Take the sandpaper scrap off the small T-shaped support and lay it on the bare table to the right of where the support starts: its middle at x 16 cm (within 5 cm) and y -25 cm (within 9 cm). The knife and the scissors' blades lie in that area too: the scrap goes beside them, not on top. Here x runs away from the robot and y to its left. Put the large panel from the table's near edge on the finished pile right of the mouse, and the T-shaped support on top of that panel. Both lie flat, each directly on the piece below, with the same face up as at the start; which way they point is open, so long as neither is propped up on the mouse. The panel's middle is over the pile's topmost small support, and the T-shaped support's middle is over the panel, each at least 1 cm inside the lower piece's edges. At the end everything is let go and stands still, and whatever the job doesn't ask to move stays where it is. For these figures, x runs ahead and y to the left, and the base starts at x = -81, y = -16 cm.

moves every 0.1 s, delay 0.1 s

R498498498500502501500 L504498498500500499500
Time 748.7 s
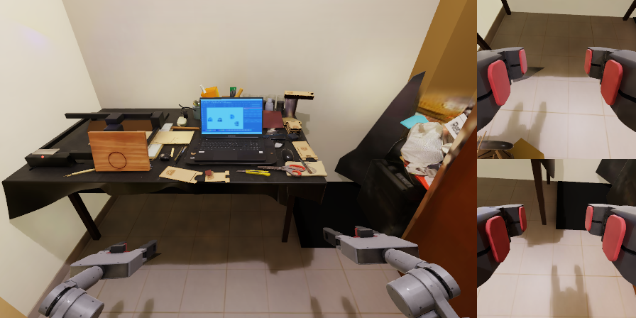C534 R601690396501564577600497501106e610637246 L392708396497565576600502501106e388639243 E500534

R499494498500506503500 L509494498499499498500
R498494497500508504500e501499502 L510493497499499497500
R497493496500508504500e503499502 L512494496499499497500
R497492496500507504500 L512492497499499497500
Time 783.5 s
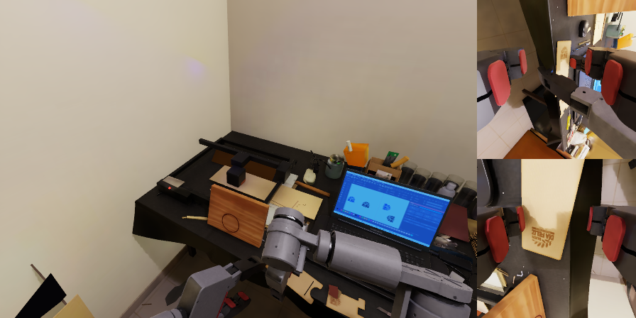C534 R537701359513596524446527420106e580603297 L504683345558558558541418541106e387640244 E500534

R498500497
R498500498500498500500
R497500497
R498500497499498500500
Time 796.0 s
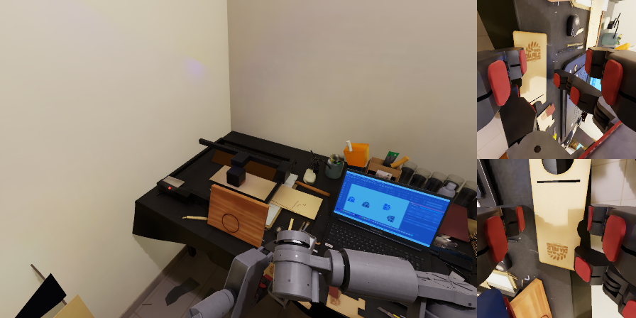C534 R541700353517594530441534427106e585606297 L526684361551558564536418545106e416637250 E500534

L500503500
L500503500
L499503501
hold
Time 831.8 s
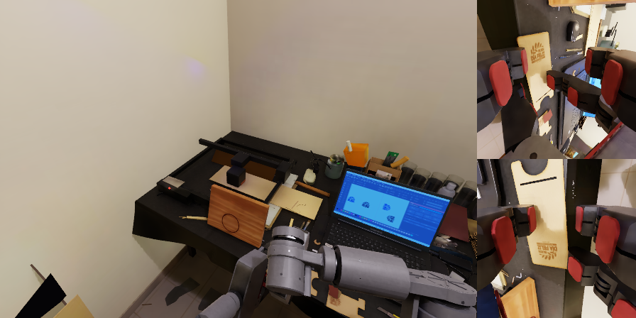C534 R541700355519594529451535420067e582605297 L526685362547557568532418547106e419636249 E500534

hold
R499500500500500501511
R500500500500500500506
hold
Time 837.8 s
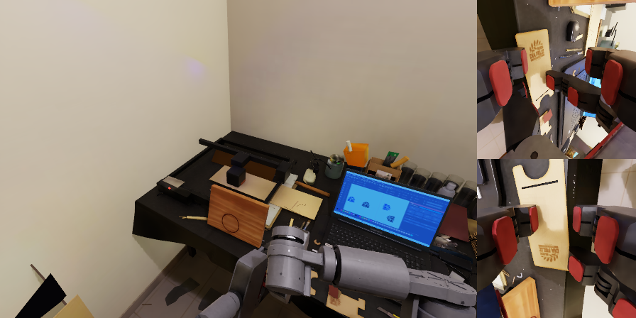C534 R541700355519594529451535420075e582605297 L526685362547557568532418547106e419636249 E500534

hold
hold
R500500500500500500510
R500500500500500500508
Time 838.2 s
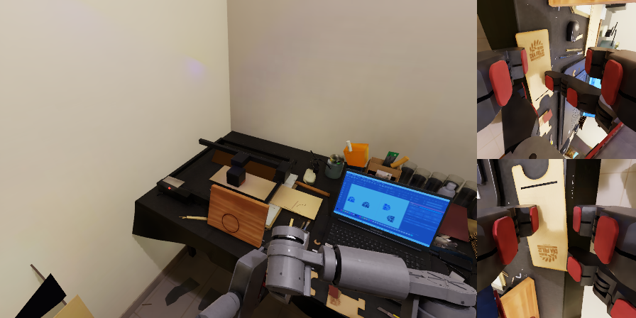C534 R541700355519594529451535420075e582605297 L526685362547557568532418547106e419636249 E500534

hold
hold
R500500499500500500507
R500500499500500501510
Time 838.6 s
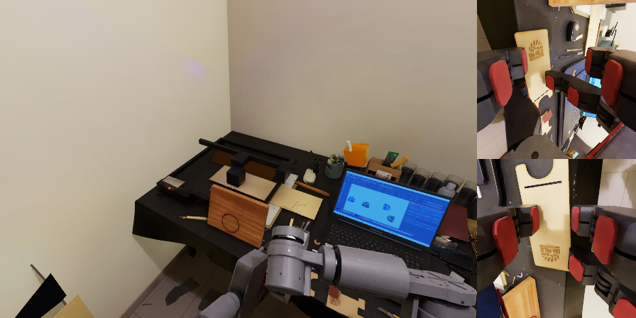C534 R540700354519594529451534420075e582605297 L526685362547557568532418547106e419636249 E500534

hold
hold
R499500500500500500506
R500500500500500500511
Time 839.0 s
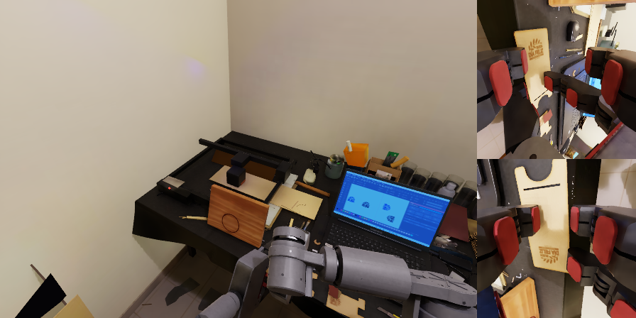C534 R541700355519594529451535420075e583605297 L526685362547557568532418547106e419636249 E500534

hold
hold
R500499500500500500506
R500499500500500500511
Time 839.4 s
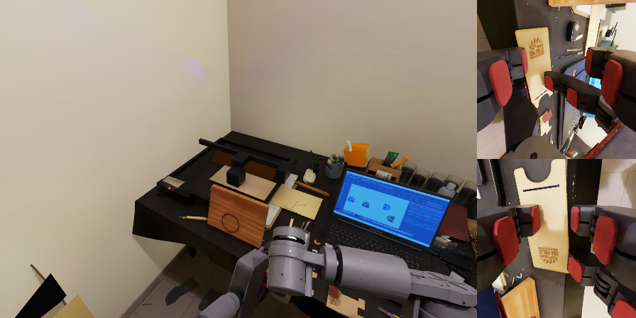C534 R541700355518594529451535420075e583605297 L526685362547557568532418547106e419636249 E500534

hold
hold
R500500500500500500506
R500500500500500500511
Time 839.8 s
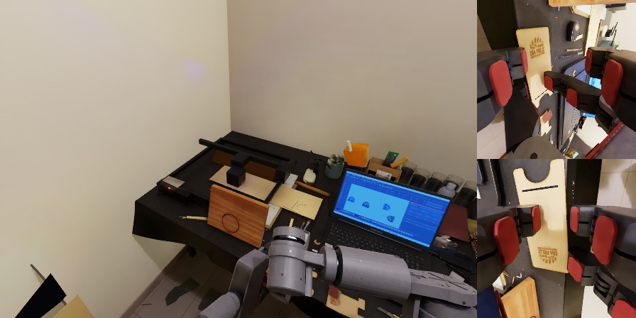C534 R541700355518594529451535420075e583605297 L526685362547557568532418547106e419636249 E500534

hold
hold
R499500500500500500508
R500500500500500500509
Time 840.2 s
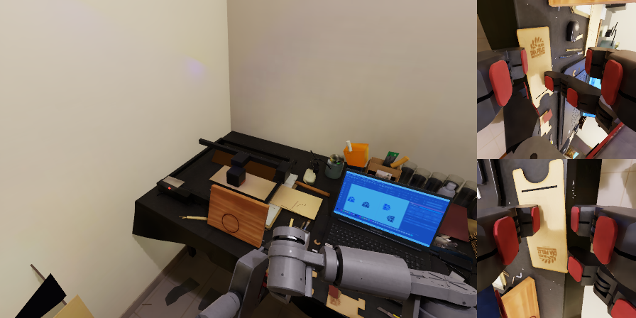C534 R541700355518594529451535420075e583605297 L526685362547557568532418547106e419636249 E500534

hold
hold
R500499500500500500507
R500499500500500500511
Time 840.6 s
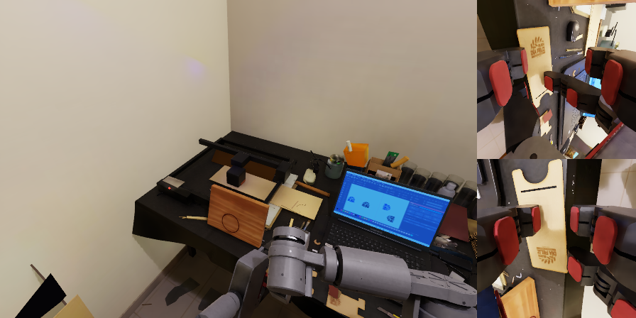C534 R541700355518594529451535420075e583605297 L526685362547557568532418547106e419636249 E500534

hold
hold
R500500500500500500508
R500500500500500500510
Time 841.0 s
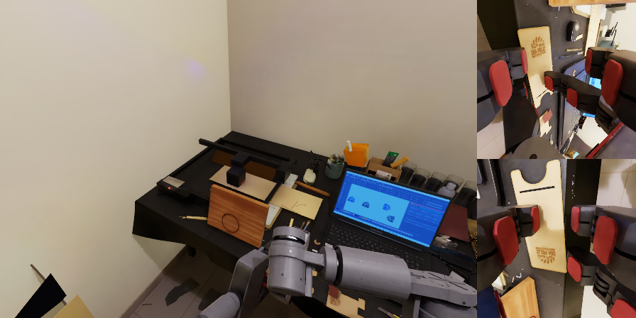C534 R541700355518594529451535420075e583605297 L526685362547557568532418547106e418636249 E500534

hold
hold
R500500500500500500509
R500500500500500500509
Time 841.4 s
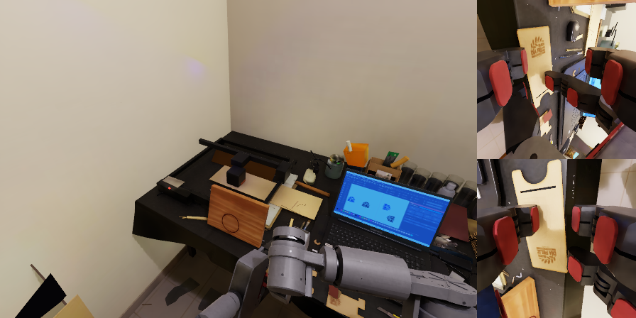C534 R541700355518594529451534420075e583605297 L526685362547557568532418547106e419636249 E500534

hold
hold
R500499501500500500509
R500500500500500500507
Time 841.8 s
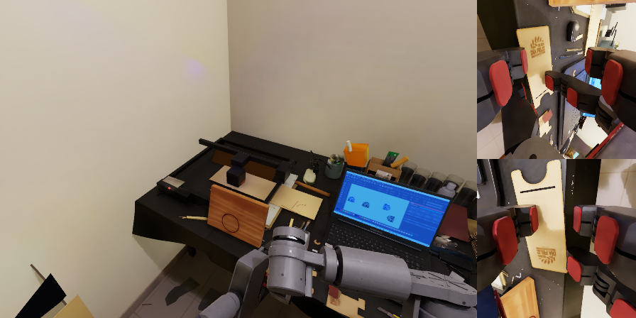C534 R541700355518594529452535420075e583605297 L526685362547557568532418547106e418636249 E500534

hold
hold
R500499500500500500509
R500499500500500500506
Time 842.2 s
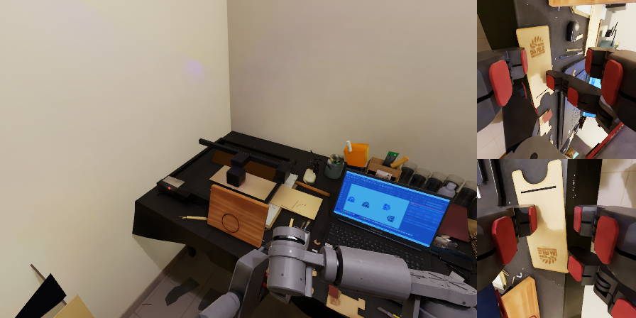C534 R540700354518594529451534420075e583605297 L526685362547557568532418547106e418636249 E500534

hold
R500500500500500500505
R500500500500500500512
hold
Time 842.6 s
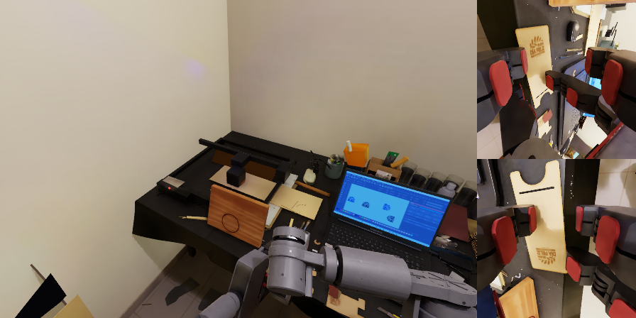C534 R541700355518594530451535420073e583605297 L526685362547557568532418547106e419636249 E500534

R499496499
R498492498500500500505
R498492497500500500513
R498492497
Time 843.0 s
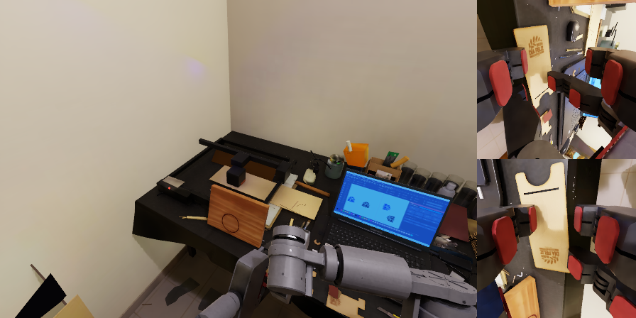C534 R540698354519594529452535419074e583605297 L526685362547557568532418547106e418636249 E500534

R500495498
R500499500500500500506
R500500500500500500510
hold
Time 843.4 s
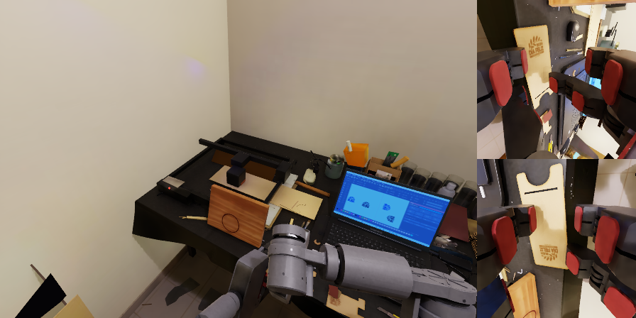C534 R540697354518594529452535419072e582604297 L526685362547557568532418547106e418636249 E500534

hold
R500500500500501500511
R500500500500501500505
hold
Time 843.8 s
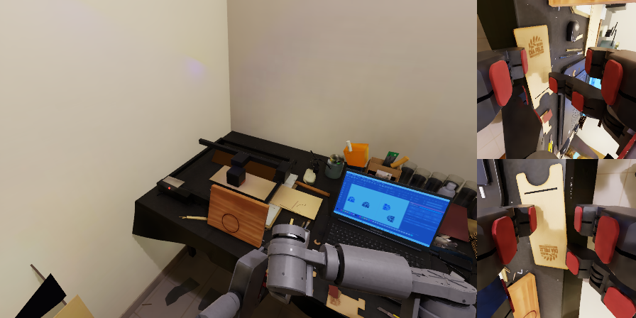C534 R540697354518594529452535420064e582604297 L526685362547557568532418547106e418636249 E500534

R500499500500500500505
R500499500500500500512
hold
hold
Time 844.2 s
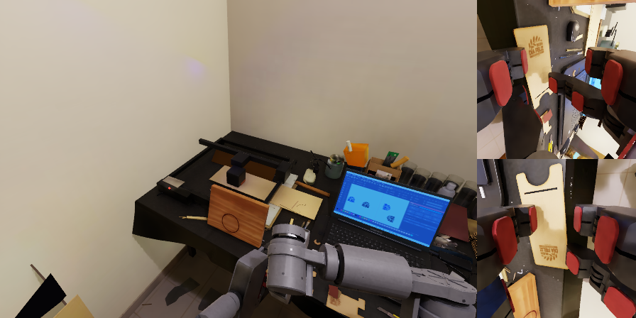C534 R540697354518594529452535420058e582604297 L526685362547557568532418547106e418636249 E500534

R500500500500500500510
R500500500500500500507
hold
hold
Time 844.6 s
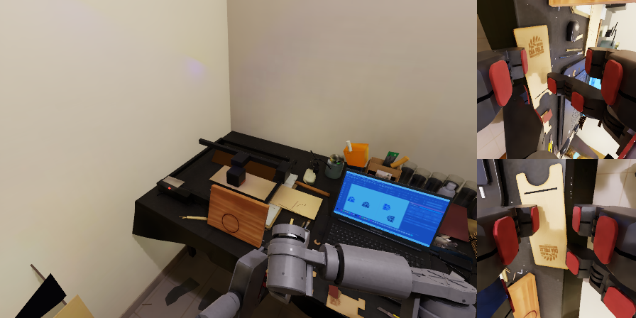C534 R540697354518594529452535419055e582604297 L526685362547557568532418547106e418636249 E500534

R500500500500500500511
hold
hold
R500499500500500500509
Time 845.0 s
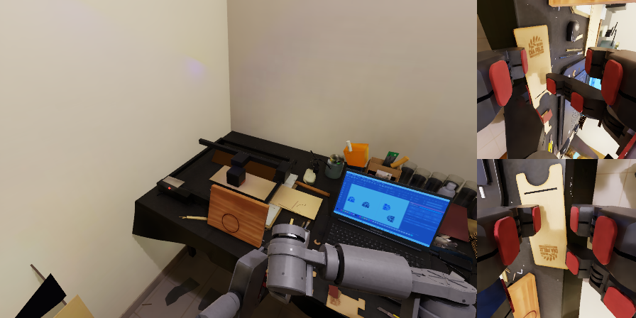C534 R540697353518594529452535419064e582604297 L526685362547557568532418547106e418636249 E500534

R500499500500500500510
hold
hold
R500500500500500500508
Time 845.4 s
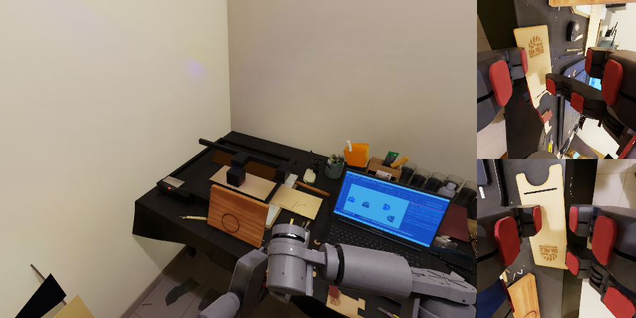C534 R540697353518594529452534419074e582604297 L526685362547557568532418547106e418636249 E500534

hold
hold
R500500500500500500509
R500500500500500500508
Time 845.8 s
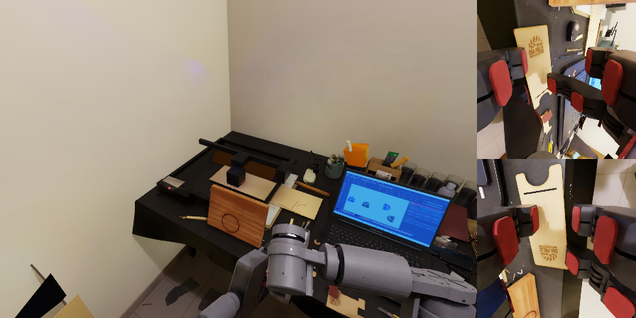C534 R540697353518594529452534419075e582604297 L526685362547557568532418547106e418636249 E500534

hold
hold
R500500500500500500512
hold
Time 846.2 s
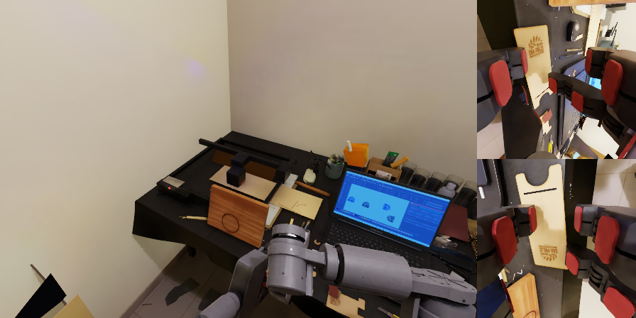C534 R540697353518594529452534419073e582604297 L526685362547557568532418547106e418636249 E500534

hold
R500500500500500500508
R500499500500500500510
hold
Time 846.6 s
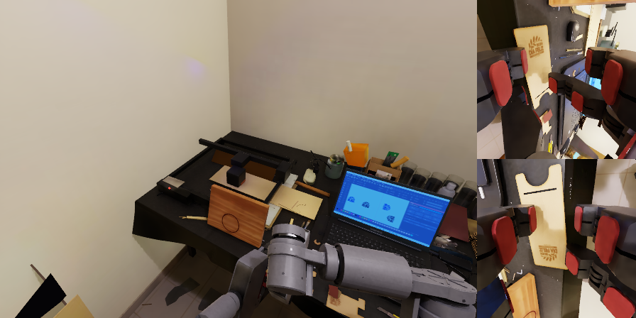C534 R540697353518594529452534419071e582604297 L526685362547557568532418547106e418636249 E500534

hold
R500500500500500500509
R500500500500500500506
hold
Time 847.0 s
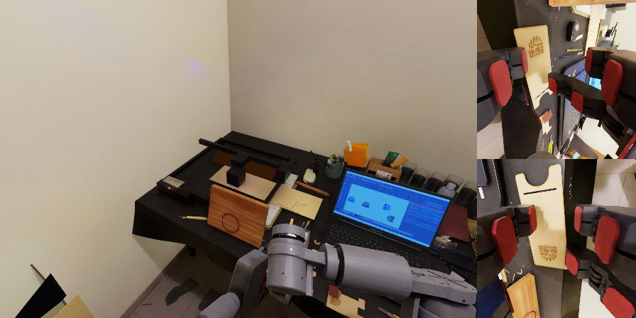C534 R540697353518594529452534419066e582604297 L526685362547557568532418547106e418636249 E500534

R500500500500500500505
R500500500500500500510
hold
hold
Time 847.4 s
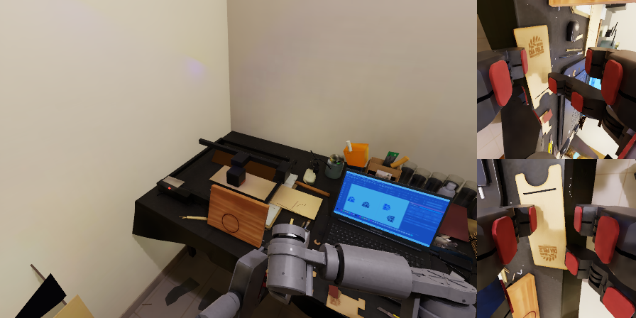C534 R540697353518594529452534419062e582604297 L526685362547557568532418547106e418636249 E500534

R500500500500500500506
R500500500500500500510
hold
hold
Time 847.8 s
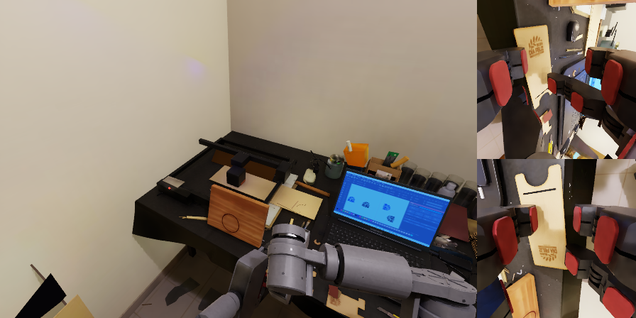C534 R540697353518594529452534419056e582604297 L526685362547557568532418547106e418636249 E500534

R500499500500500500510
R500499500500500500506
hold
R500500500500500500506
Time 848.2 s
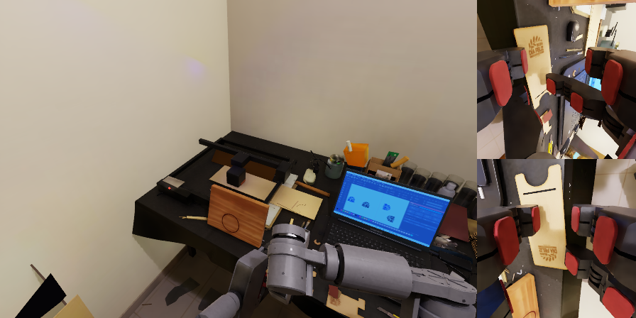C534 R540697353518594529452534419058e582604297 L526685362547557568532418547106e418636249 E500534

R500500500500500500512
hold
hold
R500500500500500500510
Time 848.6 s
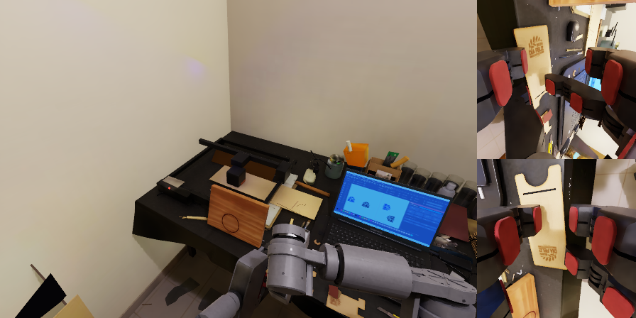C534 R540697353518594529452534419071e582604297 L526685362547557568532418547106e418636249 E500534

hold
hold
hold
R500500500500500500513
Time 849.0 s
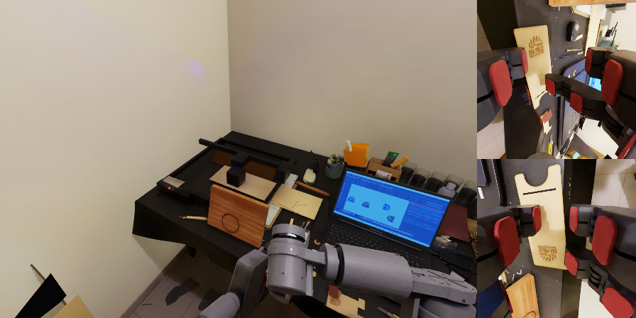C534 R540697353518594529452534419075e582604297 L526685362547557568532418547106e418636249 E500534

hold
hold
R500499500500500500510
R500499500500500500507
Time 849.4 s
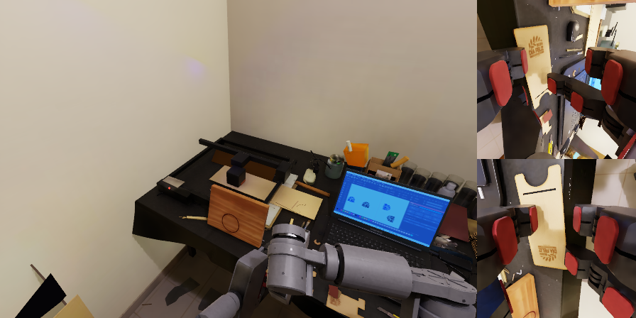C534 R540697353518594529452534419075e582604297 L526685362547557568532418547106e418636249 E500534

hold
hold
R500500500500500500512
hold
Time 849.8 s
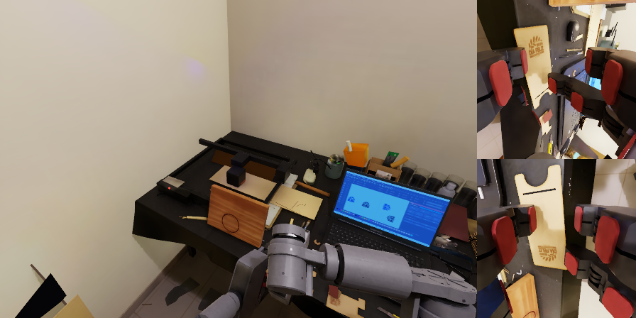C534 R540697353518594529452534419073e582604297 L526685362547557568532418547106e418636249 E500534

hold
R500500500500500500509
R500500500500500500509
hold
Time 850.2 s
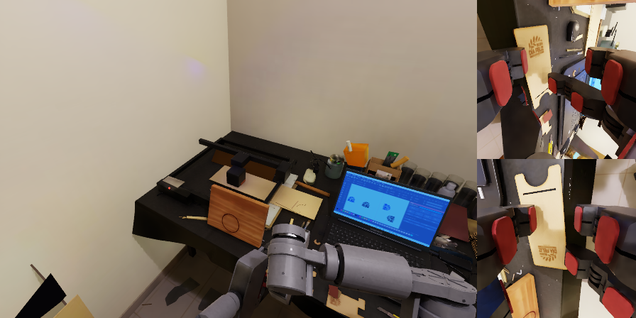C534 R540697353518594529452534419069e582604297 L526685362547557568532418547106e418636249 E500534

hold
R500500500500500500510
R500499500500500500506
hold
